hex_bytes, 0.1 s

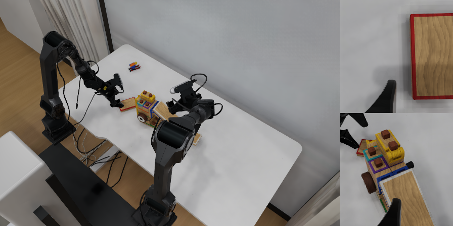R 31 915 775, -44 58 68, 84 0 54, 77. L -256 1119 954, 45 87 20, 38 2 -93, 86. Camera 1182, 0 79 61, 100 0 0

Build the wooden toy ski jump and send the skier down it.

80080080080080080039C7F87FD80F80080080024F
